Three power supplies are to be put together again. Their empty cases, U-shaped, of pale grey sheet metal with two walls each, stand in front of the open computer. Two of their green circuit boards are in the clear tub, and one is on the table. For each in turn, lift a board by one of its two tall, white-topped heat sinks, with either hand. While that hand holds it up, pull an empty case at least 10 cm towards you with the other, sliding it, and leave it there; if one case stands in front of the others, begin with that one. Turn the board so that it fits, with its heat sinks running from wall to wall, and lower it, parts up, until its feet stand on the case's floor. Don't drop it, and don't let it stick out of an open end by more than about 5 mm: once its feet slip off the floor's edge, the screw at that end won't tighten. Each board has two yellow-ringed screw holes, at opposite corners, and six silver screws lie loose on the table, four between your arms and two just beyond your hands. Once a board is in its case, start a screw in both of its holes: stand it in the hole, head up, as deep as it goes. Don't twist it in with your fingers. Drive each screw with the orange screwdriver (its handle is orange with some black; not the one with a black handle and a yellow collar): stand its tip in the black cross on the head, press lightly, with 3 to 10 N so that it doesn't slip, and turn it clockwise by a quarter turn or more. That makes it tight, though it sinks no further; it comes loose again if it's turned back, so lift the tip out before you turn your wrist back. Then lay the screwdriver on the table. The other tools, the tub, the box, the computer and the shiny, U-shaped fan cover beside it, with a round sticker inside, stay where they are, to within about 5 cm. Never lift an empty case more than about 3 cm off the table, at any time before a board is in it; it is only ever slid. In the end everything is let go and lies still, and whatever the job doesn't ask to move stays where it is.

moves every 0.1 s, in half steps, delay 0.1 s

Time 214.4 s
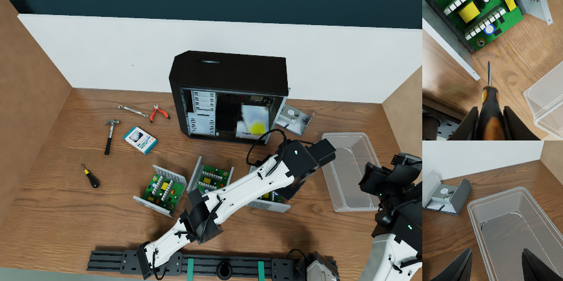C560 R618647313527546584594505467038 L559667303524597505567480571020

L495582510488498509490
L485560511490496507490
L489520513
L491500511
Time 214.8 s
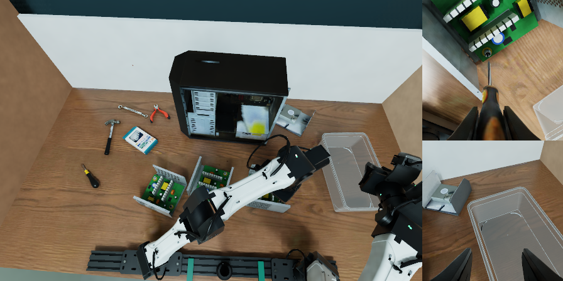C560 R618647313527546584594505467038 L558679304519598501567486573020

L494492508
L496496506
L494500508
L494502508
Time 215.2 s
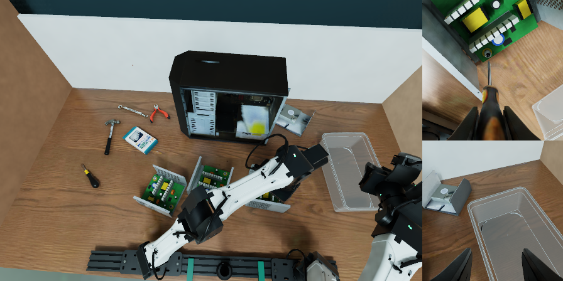C560 R618647313527546584594505467038 L558678304520598501567485573020

L496502508
L498500504
hold
hold
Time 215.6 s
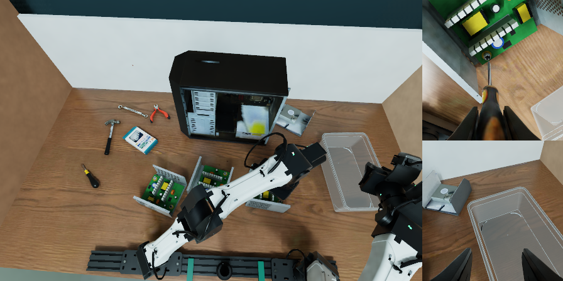C560 R618647313527546584594505467038 L558678305520598501566486573020

hold
L500508500
L500514500
L498518498
L498516496
L500512496498502500490
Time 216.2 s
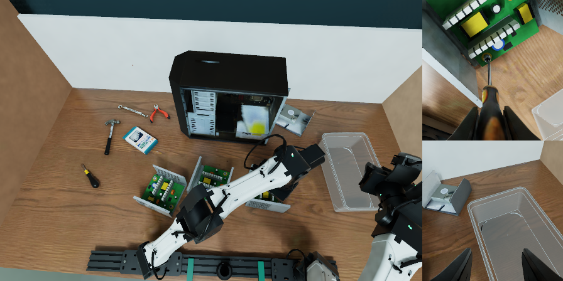C560 R618647313527546584594505467038 L558681305520598501566486573020

L502510498
L502506498
hold
hold
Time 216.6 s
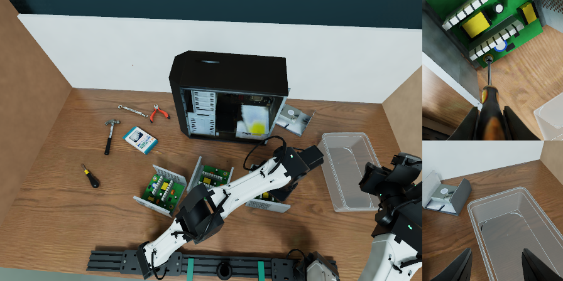C560 R618647313527546584594505467038 L558683305520598500567486573020

hold
hold
L502504500
L504510502
L504514500
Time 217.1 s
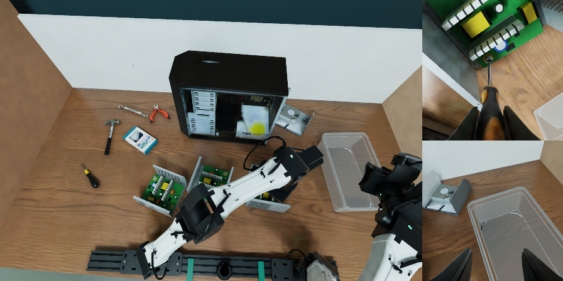C560 R618647313527546584594505467038 L558683305521598500567486573020

L502516500
L500514498
L500508498
L500506498
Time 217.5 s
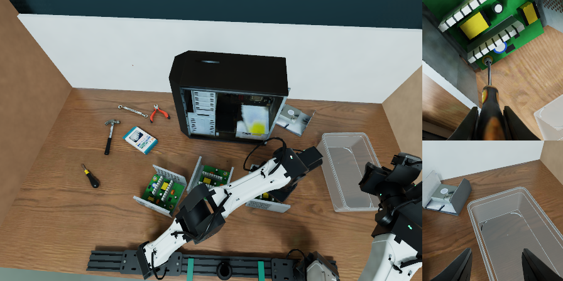C560 R618647313527546584594505467038 L558684305521598500567486573020

L502504498
L502504498
L502504498
L502504498
L502504498
L502504498
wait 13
L498506500
L496514500
L494520498
L488524495
L482524493500516504490
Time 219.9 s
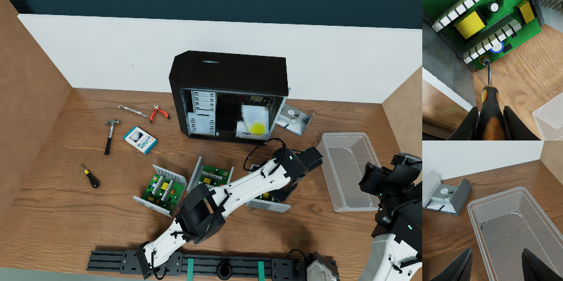C560 R618647313527546584594505467038 L559685305523597501567484573020

L478524493502532506490
L480524493510560507490
L482524493514580507490
L481526491519596509490
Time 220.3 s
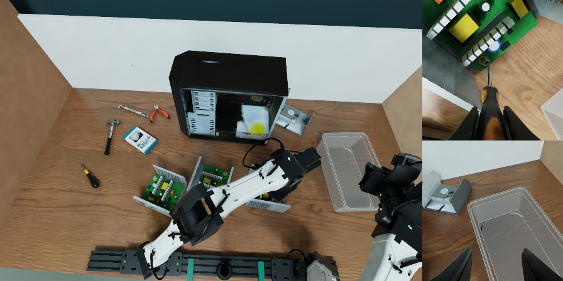C560 R618647313527546584594505467038 L559685305524597502581479555020

L481526491521602509490
L479526491513576509490
L480526493507546510490
L480526493501524510490
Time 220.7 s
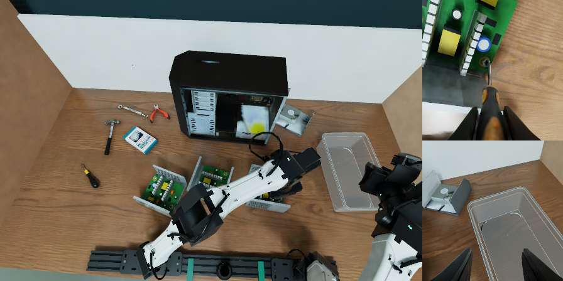C560 R618647313527546584594505467038 L559685305525597502595475517020

L478528493499512510490
L478528493496506508490
L478530493497502510490
L476530493495500510490
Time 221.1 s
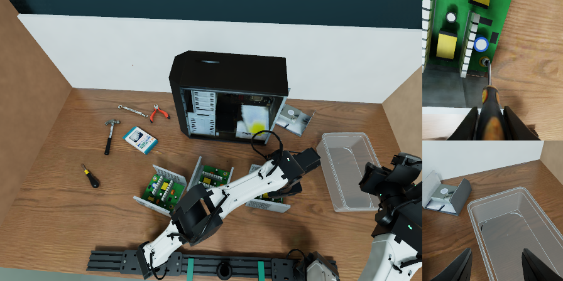C560 R618647313527546584594505467038 L559685305525597502596475511020

L478530493495500510490
L478532493495500510490
L476532493495500510490
L476532493495500510490
L476534493495500510490
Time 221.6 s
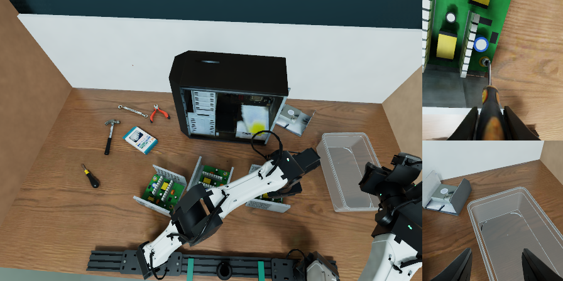C560 R618647313527546584594505467038 L559685305525597502596474511020

L476534493495498510490
L476534493495498510490
L476534493495498512490
L476534493495498512490
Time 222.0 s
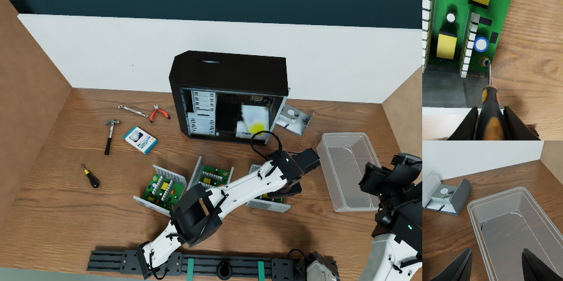C560 R618647313528546584594505467038 L559685305526597502596474511020

L478534493495498510490
L476534493499514510490
L469534492501530512490
L469534490511570513490
L473534492521602515490
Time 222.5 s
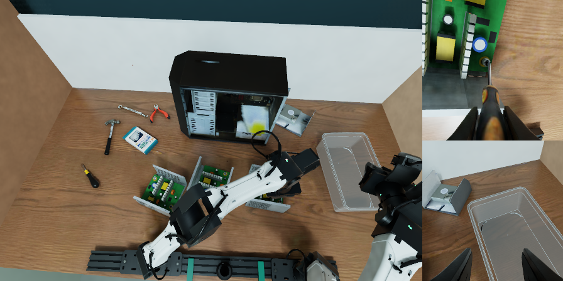C560 R618647313528546584594505467038 L559685305527596502596473497020

L473534492529628514490
L472534494533640514490
L472536494535646516490
L470536494537648516490
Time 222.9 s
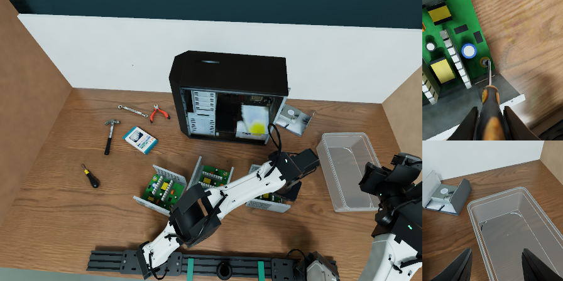C560 R618647313528546584594505467038 L559685304527596501574480436020

L470536494537650516490
L470536494537650516490
L470536496539650516490
L470534496539650516490
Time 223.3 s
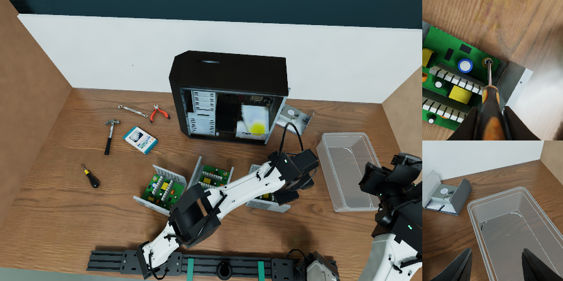C560 R618647313528546584594505467038 L559685303528596500511497401020

L468536498539650516490
L468536498539650516490
L470536500529608514490
L470536500517566515490
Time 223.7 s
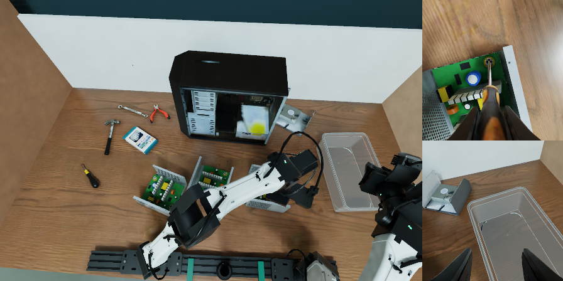C560 R618647313528546584594505467038 L558685303527596499445515418020

L470536500509532515490
L470536502505514514490
L500500500500500500490
L500500500500500500490
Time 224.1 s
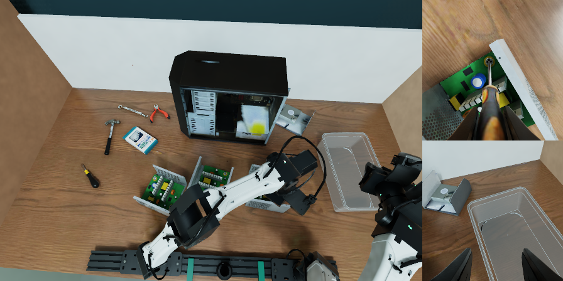C560 R618647313528546584594505467038 L558685302527596500434518427020

hold
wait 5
L502480506508518498490
L506460508518540495490
L506452508516534493490
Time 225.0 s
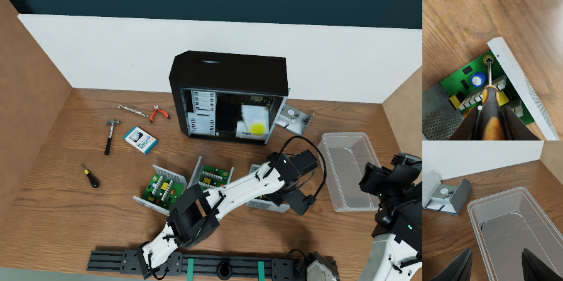C560 R618647313528546584594505467038 L558684303527596500430520431019

L502454506510522493490
L490452509502490498490
L483440517500466500490
L471428526492430498490
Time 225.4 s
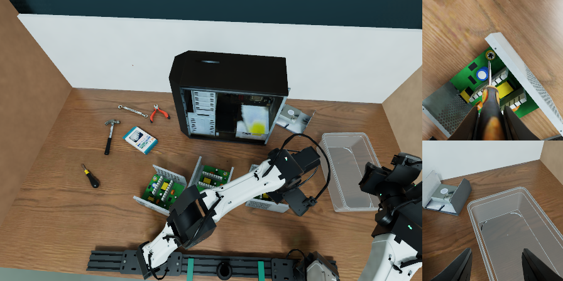C560 R618647313528546584594505467038 L556678303525597502427520434019

L462422530484400499490
L448422535480376497490
L442422538482364495490
L432448532482358499490
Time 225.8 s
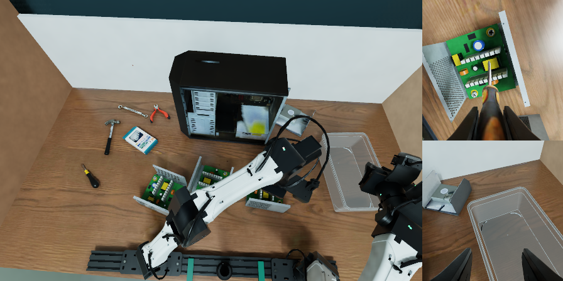C560 R618647313528546584594505467038 L548666306519598506468512406019

L424462529482356501490
L417472525486354499490
L413468523492354498490
L405468518496354498490
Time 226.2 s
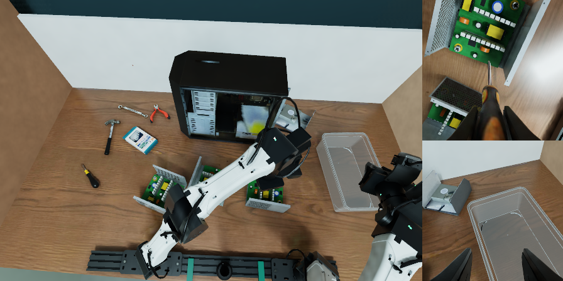C560 R618647313528546584594505467038 L537664310508599507536504407019

L405472516498354496490
L403480514502354496490
L401484512504354498490
L403490512506356496490
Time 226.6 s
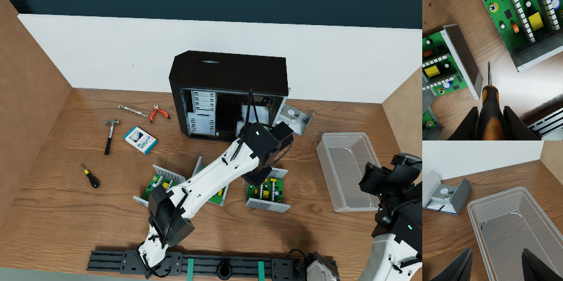C560 R618647313528546584594505467038 L523663312500600509587504451020

L405494514510358495490
L402502508512358495490
L402508506516360495490
L402518498516362495490
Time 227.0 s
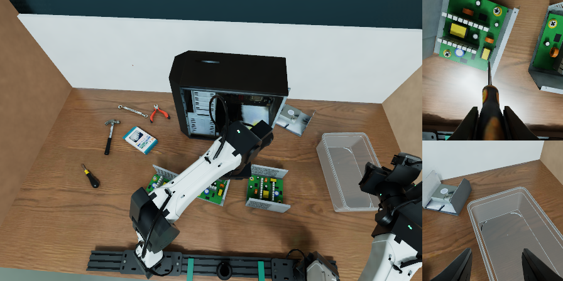C560 R618647313528546584594505467038 L508665313492599509598506518020

L401524494516366497490
L411528489514382497490
L421532489512396497490
L439538492506426496490
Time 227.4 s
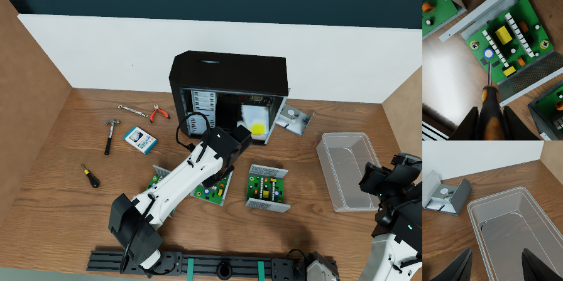C560 R618647313528546584594505466038 L495670311486599508571504570020

L455544493502450494490
L468540498498470492490
L476532497496480492490
L484516495498488494490
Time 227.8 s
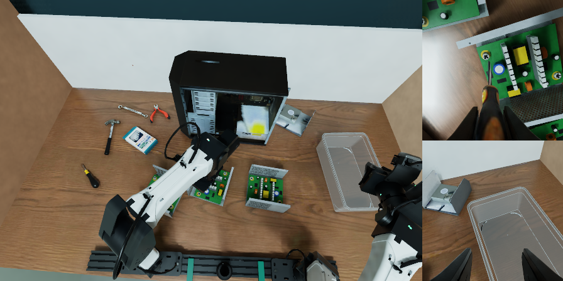C560 R618647313528546584594505466038 L490677312486599505556503583020

L488506493500492496490
L492500492500494496490
L492498492502494496490
L492498494502494496490
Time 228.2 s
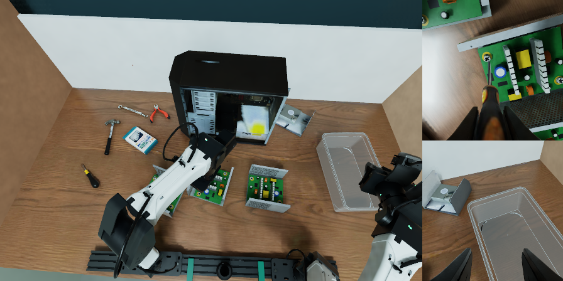C560 R618647313528546584594505466038 L490678312487599504555504583020

L492498494502494496490
L494498496
L496498496
hold
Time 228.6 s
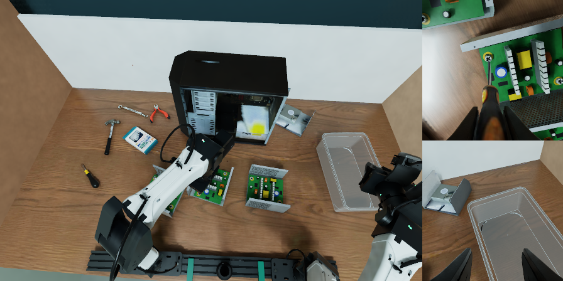C560 R618647313528546584594505466038 L489678311488599505553502585020

hold
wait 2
L500508500
L498516502
L498520500
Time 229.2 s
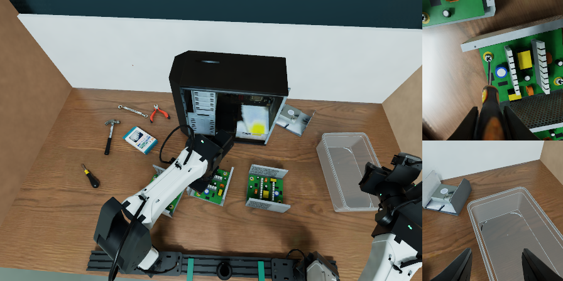C560 R618647313528546584594505466038 L489679311489599505553502585020

L498520498
L498516498
L500514498
L500508500
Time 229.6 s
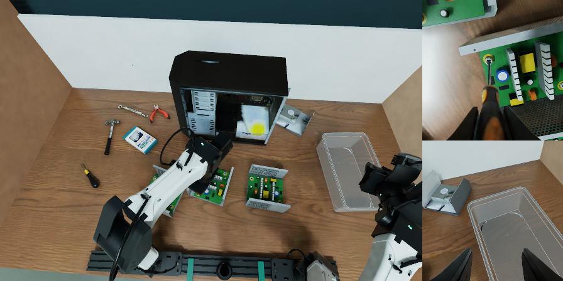C560 R618647313528546584594505466038 L488682311488599505553502585020

hold
hold
hold
L502506498498502498490
L502512498
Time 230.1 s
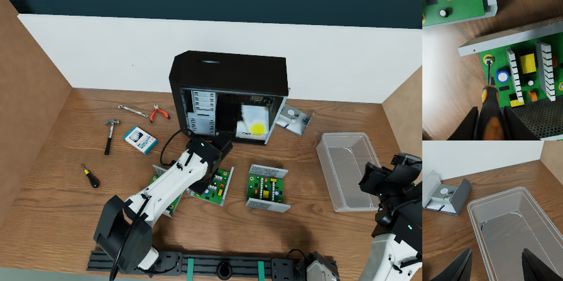C560 R618647313528546584594505466038 L488683311489599505553502585020

L502514496
L502512496
L502508498
hold
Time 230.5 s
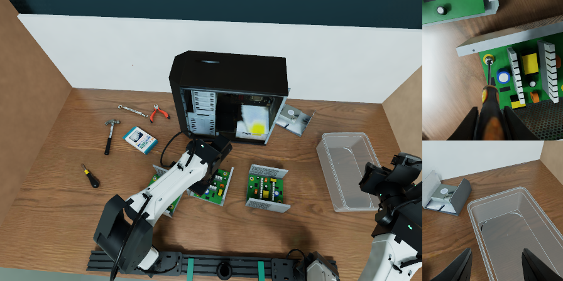C560 R618647313528546584594505466038 L489685311489599504553502585020

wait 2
L500504498
L500510496
L500514496
L498516494
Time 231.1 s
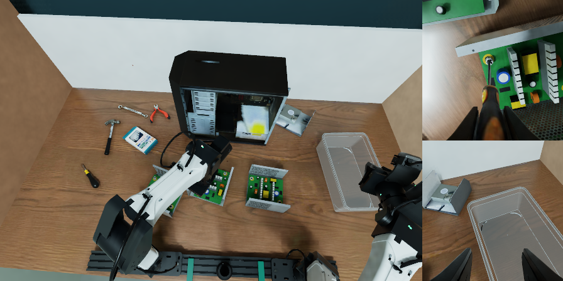C560 R618647313528546584594505466038 L489685311490599505553501585020

L500516494496516502490
L502518496492532504490
L504518496488572507490
L504518496486606509490
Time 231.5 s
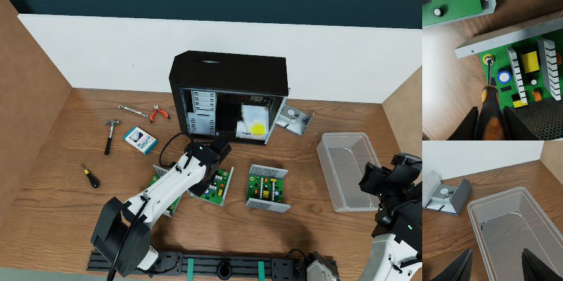C560 R618647313528546584594505466038 L488685311491599506562501578020

L504518494483632511490
L506518494483644513490
L504518494486608509490
L502518494488568507490
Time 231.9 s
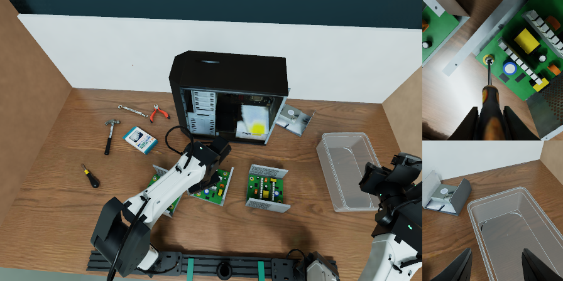C560 R618647313528546584594505466038 L489685311491599506595507530020

L502518494492536506490
L504518494492520504490
L502518494494512504490
L502518494494508504490
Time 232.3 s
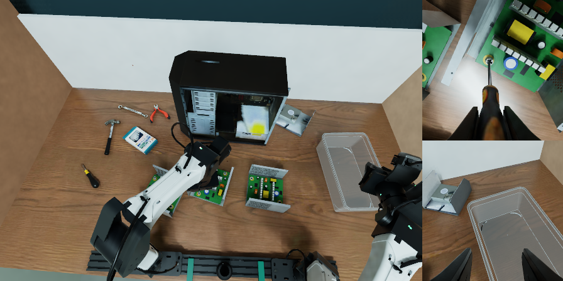C560 R618647313528546584594505466038 L489685311491599506598508517020

L502518494494506504490
L502518494494506504490
L502518494494506504490
L502518494494506504490
L502518494494504504490
L502518494494504504490
L502520494490548507490
L502520492487590511490
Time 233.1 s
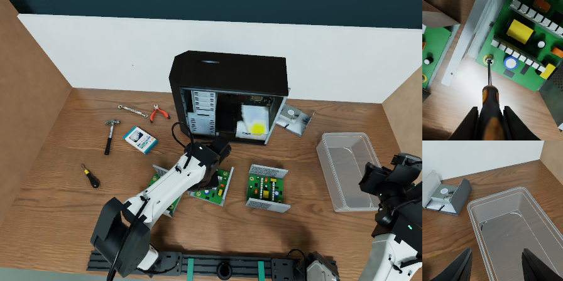C560 R618647313528546584594505466038 L489685311491599506599508513020

L502520492485624513490
L502520492483640513490
L499520490483650515490
L499520490481654515490
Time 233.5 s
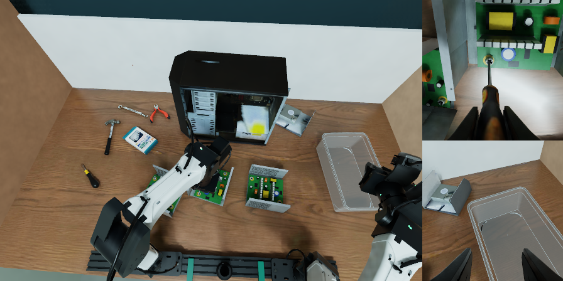C560 R618647313528546584594505466038 L489685310491599506588510454020

L497520490481656515490
L497518490481656515490
L497518490481656515490
L495518490481658515490
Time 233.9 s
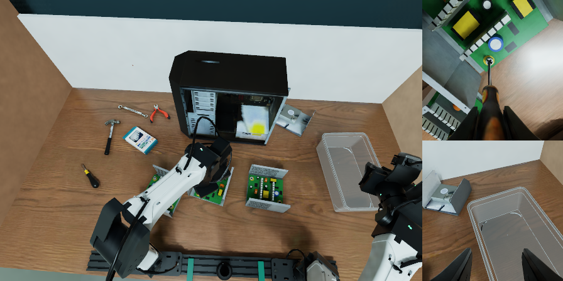C560 R618647313528546584594505466038 L489685310492599506534508406020

L496518492483658517490
L496518492483658517490
L494518494483656517490
L494516494483656517490
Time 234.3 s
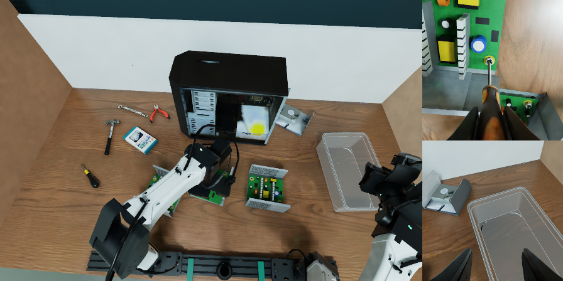C560 R618647313528546584594505466038 L489685309492600506461502408020

L494516496487614513490
L494516496491572511490
L496516498492538508490
L496516498494520506490
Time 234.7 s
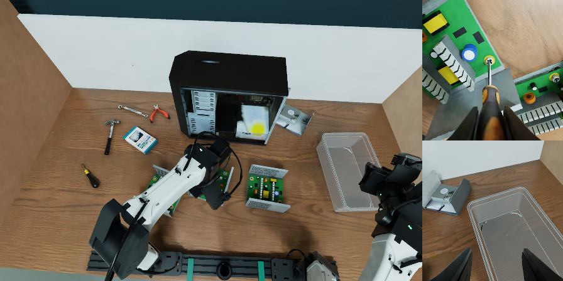C560 R618647313528546584594505466038 L489685309492600506425497434020

L500500500500500500490
L500500500500500500490
hold
hold
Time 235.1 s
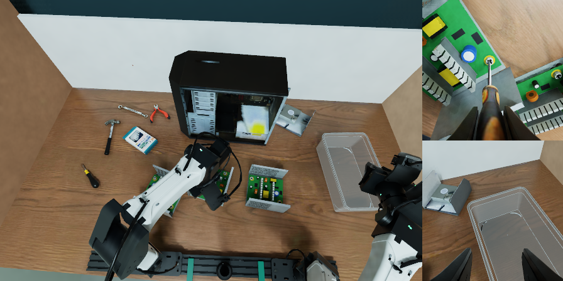C560 R618647313528546584594505466038 L489685309492600506423497436020

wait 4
L508482504502522500490
L519464509504546500490
L521452509504540498490
L521446509506524496490
L520446507506486494490
